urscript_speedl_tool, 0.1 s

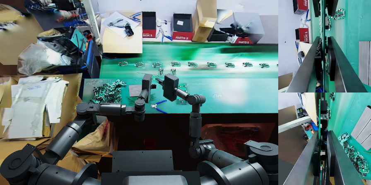R 131 1066 592, -61 41 67, 3 86 -50, 8. L 81 1065 591, 25 55 80, -2 83 -56, 7. Camera 1266, 0 91 42, 100 0 0

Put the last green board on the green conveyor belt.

speedl(in_tool([0.006, -0.012, -0.005, -0.40, -0.02, -0.33]), a=5) # right
rq_move(255) # right
speedl(in_tool([0.002, 0.003, -0.001, 0.00, 0.00, 0.00]), a=5) # left
rq_move(255) # left
